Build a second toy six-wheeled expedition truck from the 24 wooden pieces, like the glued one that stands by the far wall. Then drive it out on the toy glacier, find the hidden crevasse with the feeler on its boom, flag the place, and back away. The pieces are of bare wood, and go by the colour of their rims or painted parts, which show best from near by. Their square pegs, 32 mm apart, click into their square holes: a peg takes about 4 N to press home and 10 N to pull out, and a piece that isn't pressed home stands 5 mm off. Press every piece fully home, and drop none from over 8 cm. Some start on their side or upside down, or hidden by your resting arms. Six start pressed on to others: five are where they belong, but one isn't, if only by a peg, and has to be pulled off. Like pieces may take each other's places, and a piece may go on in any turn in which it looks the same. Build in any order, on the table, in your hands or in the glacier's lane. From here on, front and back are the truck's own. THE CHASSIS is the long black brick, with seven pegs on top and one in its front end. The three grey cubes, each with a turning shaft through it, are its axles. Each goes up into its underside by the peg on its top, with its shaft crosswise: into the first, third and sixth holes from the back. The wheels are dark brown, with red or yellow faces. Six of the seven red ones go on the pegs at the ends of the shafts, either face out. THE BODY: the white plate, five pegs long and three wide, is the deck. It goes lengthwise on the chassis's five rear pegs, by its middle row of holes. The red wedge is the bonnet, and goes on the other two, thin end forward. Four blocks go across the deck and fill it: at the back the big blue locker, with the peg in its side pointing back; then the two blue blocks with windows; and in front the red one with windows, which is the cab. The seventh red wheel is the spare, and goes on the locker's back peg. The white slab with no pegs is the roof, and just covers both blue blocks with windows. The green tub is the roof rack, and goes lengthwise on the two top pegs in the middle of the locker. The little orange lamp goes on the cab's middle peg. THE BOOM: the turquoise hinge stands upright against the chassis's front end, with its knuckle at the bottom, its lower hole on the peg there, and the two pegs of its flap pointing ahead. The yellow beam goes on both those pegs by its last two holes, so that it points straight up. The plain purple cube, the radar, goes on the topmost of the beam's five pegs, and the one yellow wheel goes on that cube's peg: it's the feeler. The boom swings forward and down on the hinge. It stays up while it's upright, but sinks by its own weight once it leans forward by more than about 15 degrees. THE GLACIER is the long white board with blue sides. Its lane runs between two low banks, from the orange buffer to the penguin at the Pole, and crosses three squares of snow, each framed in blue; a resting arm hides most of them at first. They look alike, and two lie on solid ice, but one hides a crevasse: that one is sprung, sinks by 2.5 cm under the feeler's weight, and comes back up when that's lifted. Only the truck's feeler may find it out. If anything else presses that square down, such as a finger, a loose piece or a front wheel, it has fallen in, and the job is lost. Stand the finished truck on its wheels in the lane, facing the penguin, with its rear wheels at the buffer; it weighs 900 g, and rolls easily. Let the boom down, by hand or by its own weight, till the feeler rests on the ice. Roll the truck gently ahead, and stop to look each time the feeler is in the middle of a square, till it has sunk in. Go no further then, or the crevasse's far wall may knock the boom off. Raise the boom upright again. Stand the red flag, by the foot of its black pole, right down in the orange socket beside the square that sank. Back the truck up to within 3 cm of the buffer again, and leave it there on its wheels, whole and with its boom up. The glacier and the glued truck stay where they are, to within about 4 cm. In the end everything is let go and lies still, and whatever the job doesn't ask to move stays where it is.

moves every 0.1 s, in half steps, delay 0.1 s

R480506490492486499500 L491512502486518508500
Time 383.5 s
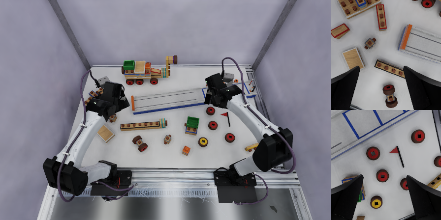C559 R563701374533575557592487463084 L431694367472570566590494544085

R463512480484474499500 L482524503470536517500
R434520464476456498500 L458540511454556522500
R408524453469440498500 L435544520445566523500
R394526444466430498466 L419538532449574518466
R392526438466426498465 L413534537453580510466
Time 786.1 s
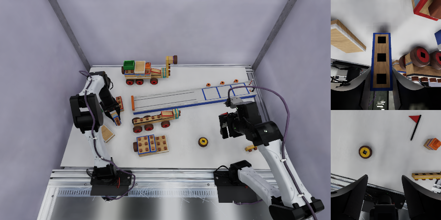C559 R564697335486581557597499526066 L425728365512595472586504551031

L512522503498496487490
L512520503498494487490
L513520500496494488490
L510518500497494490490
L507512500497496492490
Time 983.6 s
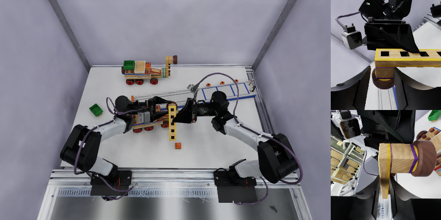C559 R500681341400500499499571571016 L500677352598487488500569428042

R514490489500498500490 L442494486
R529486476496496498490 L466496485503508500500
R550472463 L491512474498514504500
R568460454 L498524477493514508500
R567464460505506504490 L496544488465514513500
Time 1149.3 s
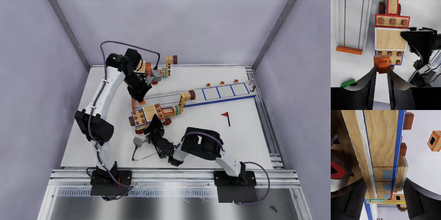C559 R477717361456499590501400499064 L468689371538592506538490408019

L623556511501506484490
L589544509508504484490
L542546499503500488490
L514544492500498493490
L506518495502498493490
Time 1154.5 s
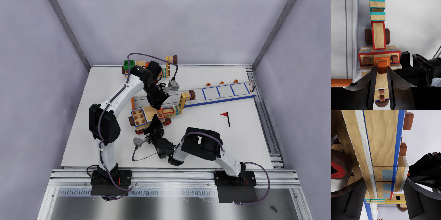C559 R477717361456499590501400499064 L486705370543590500532485406019

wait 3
L498504501
L498508501
L498508501
L498508501
L498508501
L498508501
L498508501
L498508501
L500508500
L500506500
hold
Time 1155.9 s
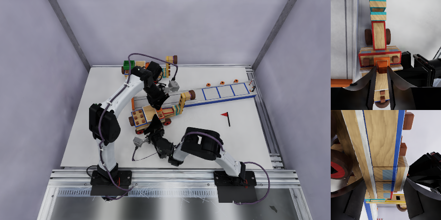C559 R477717361455499590501400499064 L486706370543590500532485406019

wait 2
L495510496498500504490
L492520496496500505490
L490526493493500508490
L490524493493500508490
L488526491492500509490
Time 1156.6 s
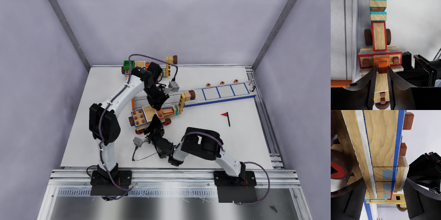C559 R477717361455499590501400499064 L486707370543590500532485406019

L487532490490500510490
L484538489490500513490
L483542487488500514490
L480548487486500515490
L480546487486500515490
L480546487486500515490
L480546487486500515490
L482546486486500515490
L482544486488500514490
L480544487488500514490
L480544487488500514490
L480542487489502516490
L480542487489502516490
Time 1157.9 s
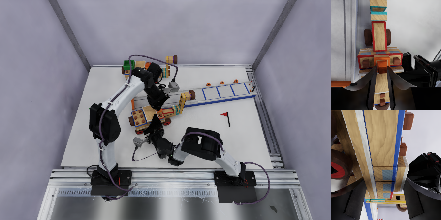C559 R477717361455499590501400499064 L486708370543590500533484407019

L490520493493500508490
L500498500500500500490
L500498500500500500514
L500498500500500500511
L497500500500500500510
hold
L505498496
L506496495
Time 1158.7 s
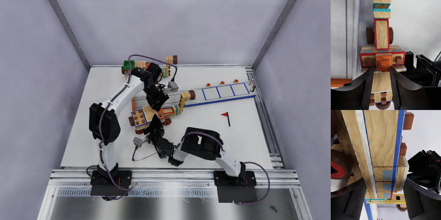C559 R477717361455499590501400499064 L485708370541591501534486407030

L505488496
L504478499
L503464500
L504448505
L478452511495502504500
L451464511487504510500
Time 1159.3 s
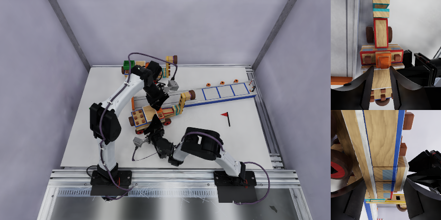C559 R477717361455499590501400499064 L484705371541591500534485407030

L407480532488496514500
L376490547494490515500
L353494554501484514540
L346494561506484515540
L346502557507486517540
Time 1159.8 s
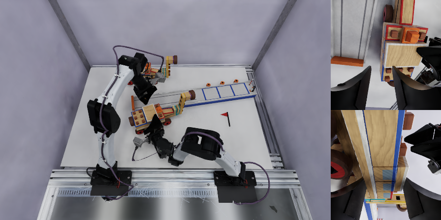C559 R477717361455499590501400499064 L465703380535594499543483411054

L348510553506486518515
L345520543503486518510
L340524536501486519500
L337528531501486519500
L336534527501486519500
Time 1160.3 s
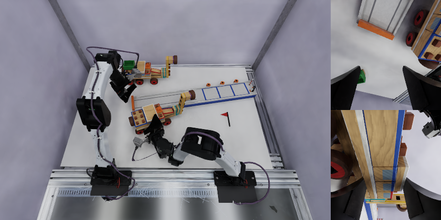C559 R477717361455499590501400499064 L434708389526597504557488419082

L337544526505486516500
L337552529507486517500
L349570527513488518500
L357588526516490515500
L403586497514494512500
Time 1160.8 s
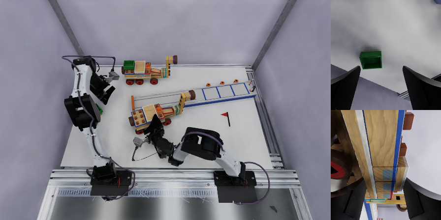C559 R477717361455499590501400499064 L403719391517598506569493428082

L442568478512498509500
L475530486513502508500
L486484508519504509500
L493474518515504506500
L493476518514504505500
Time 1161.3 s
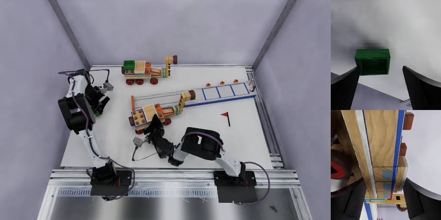C559 R477717361456499590501400499064 L394733386515599507572494431082

L495474514511502504500
L496474511511502504500
L496474508508502504500
L496478505508502504500
L500486503
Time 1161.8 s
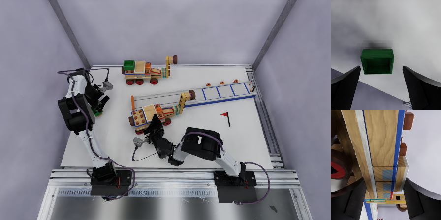C559 R477717361456499590501400499064 L393731388513599511571498430082

hold
L502504499
L500508497
L502508499
L502506499
L502506499
L502506499
L502506499
L502504499
L500504500
L500504500
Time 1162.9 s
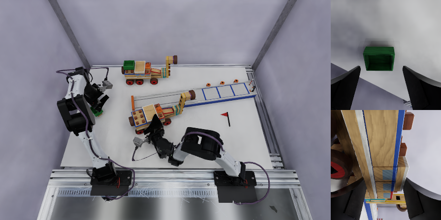C559 R477717361456499590501400499064 L392729388512598513571500429082

L500504500
hold
L500504500
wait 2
L491514502
L484522502
L484524502
L483530497
L486530495
L489528496
L492528499
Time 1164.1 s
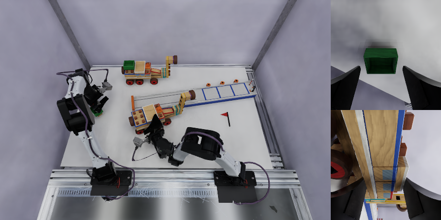C559 R477717361456499590501400499064 L391732388512598512570500429082

L492524499
L492524499
L492524499
L492522499
L492518499
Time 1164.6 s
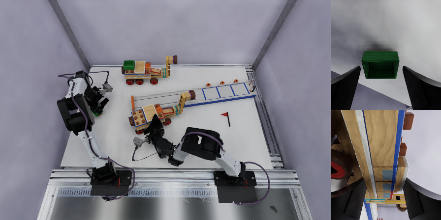C559 R477717361456499590501400499064 L391736388512598512570500429082

L493512498
L493508498497498500491
L493508498497498500491
L495508496497498500494
L496502498
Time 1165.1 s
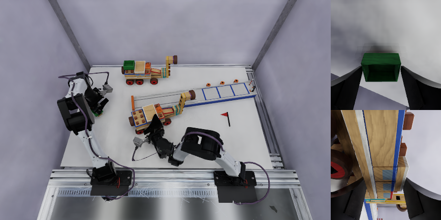C559 R477717361456499590501400499064 L390738388512599512571500429073

hold
L500496500
L501496502500500500460
L500496500500500500460
L501496502500500500460
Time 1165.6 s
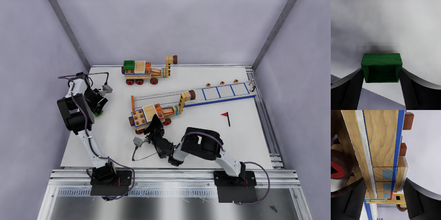C559 R477717361456499590501400499064 L390738387512599511571499429063

L501496502500500500460
L500496503500500500460
L500496503
L498496504
L498496504
L498496504
L501498502
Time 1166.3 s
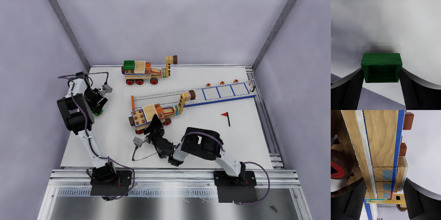C559 R477717361456499590501400499064 L390738388512599512571500429063

L502500499
L500502497
L500502497
hold
hold
hold
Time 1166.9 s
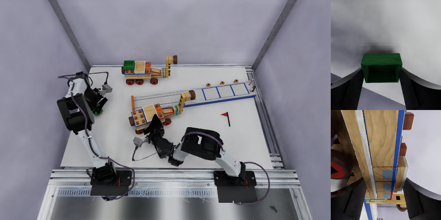C559 R477717361456499590501400499064 L390738388512599512571500429063

hold
L506478491496496498490
L510458480490490497490
L534426482490474500490
L558404487491460502490
L590394488494446505490
L618382492498440507490
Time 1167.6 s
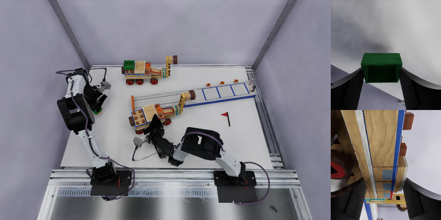C559 R477717361456499590501400499064 L392730387511599508578497437063

L634380486502436506490
L633378481506432505490
L627388470511428504490
L625396464510424503490
L625406457511424502490
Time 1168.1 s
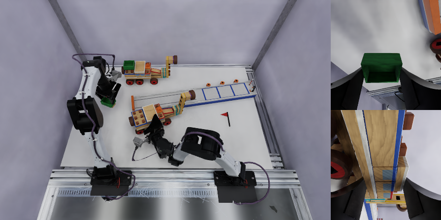C559 R477717361456499590501400499064 L417713387504599511593500464063

L625410457514422499490
L623418451516422498490
L618420448519420496490
L614426443521420495490
L609434439522422493490
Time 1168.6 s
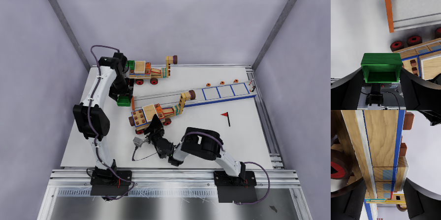C559 R477717361456499590501400499064 L442701379499599515600501501063

L592458432518432494490
L574482428514442495490
L539516439506460498490
L516536458503476500490
L501546477504486502490
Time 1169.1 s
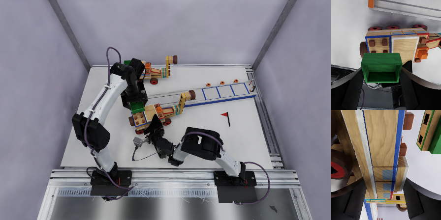C559 R477717361456499590501400499064 L459696365496598519596498529063

L494548489504492502490
L497528500508496501490
L499508506512496499490
L503494510514496499490
L500492507514496499490
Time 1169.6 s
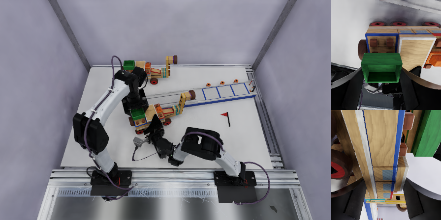C559 R477717361456499590501400499064 L458704362493599514595502532063

L500492507512496499490
L499492506512498499490
L499492506510498500490
L500496503507498500490
hold
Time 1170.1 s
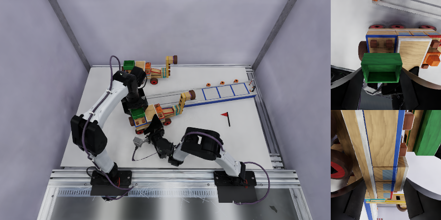C559 R477717361456499590501400499064 L458703363494598519594499534063

L502504499
hold
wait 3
L499506496
L498512491
L499516488
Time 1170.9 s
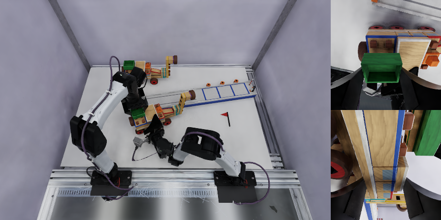C559 R477717361456499590501400499064 L458704363494598520594499534063

L501508492
L502502496
hold
hold
hold
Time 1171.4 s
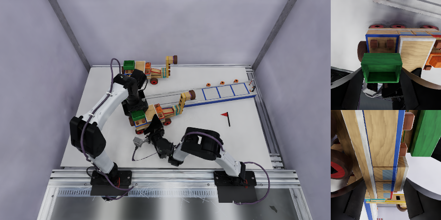C559 R477717361456499590501400499064 L458705362493598520594499534063

hold
L500498503502498499490
L496496505
L498496504
L498496504
L498496504
L498496504
L498496504
L501496504
L501496504
L501496504
L501496504
L501496504
L501496504
L501496502
L501498502
L501496502
L502498503
L501498504
L501496502
L501496502
L500498503
L501498502
L501498502
L501498502
L501498502
L501498502
L501498502
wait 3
L499512498497500502490
L498520494495500504490
L497528492491500504490
L497528492491500504490
L497534490489500506490
L495540486488500507490
L494546485485500506490
L494550485483500507490
L494550482482500509490
L493546480482500509490
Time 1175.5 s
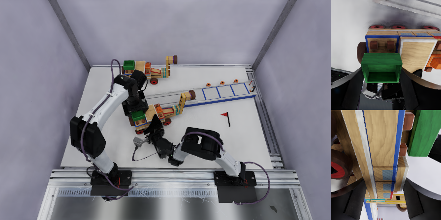C559 R477717361456499590501400499064 L458706362493598520594499534063

L494546482483500507490
L494546482483500507490
L494546482483500507490
L493546480483500507490
L493546480483500507490
L494542482483500507490
L494542482483500507490
L494542482483500507490
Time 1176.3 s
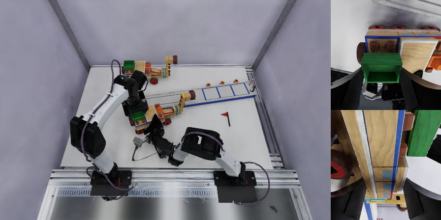C559 R477717361456499590501400499064 L458707362493598520594500534063

L492546479480500510490
L491552477477500509490
L489558476476500511490
L489562471472500513490
L489564471472500513490
L489564471472500513490
L489564471472500513490
L489564471472500513490
L489564471472500513490
L489564471472500513490
L489564471472500513490
L489564471472500513490
L489564471472500513490
L485562464478500511490
L485562456484502512490
L482562459482500509490
L480560463476500508490
L481560471467500509490
L485560474463500510490
L491560477462500513490
